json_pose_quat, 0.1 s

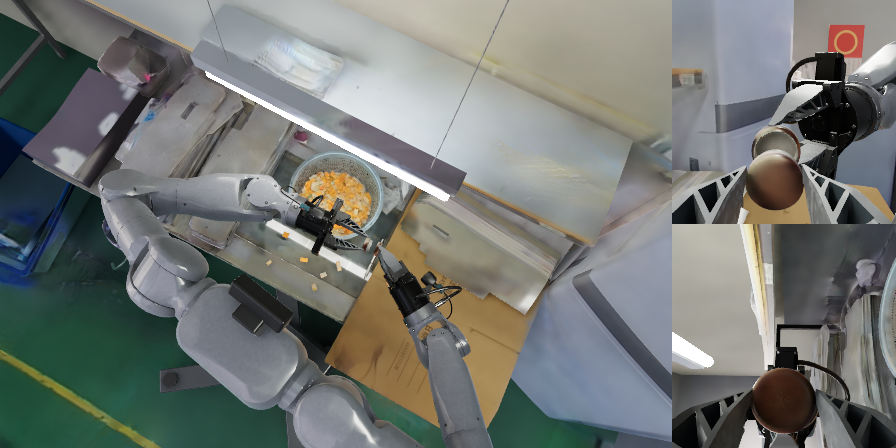R 330 -79 301, 36 93 0, 0 0 -100, 33. L 322 -32 294, 24 -97 0, -97 -24 0, 30. Camera 45 -164 1373, 24 18 -95, 62 -79 1
{"right": {"position": [0.330, -0.079, 0.301], "rotation": [0.695, -0.695, 0.131, -0.129], "gripper": 0.033}, "left": {"position": [0.322, -0.032, 0.294], "rotation": [0.437, 0.558, -0.437, 0.554], "gripper": 0.030}}

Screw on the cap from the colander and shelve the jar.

{"right": {"position": [0.330, -0.079, 0.300], "gripper": 0.000}, "left": {"position": [0.324, -0.037, 0.298], "rotation": [0.438, 0.558, -0.436, 0.554], "gripper": 0.000}}
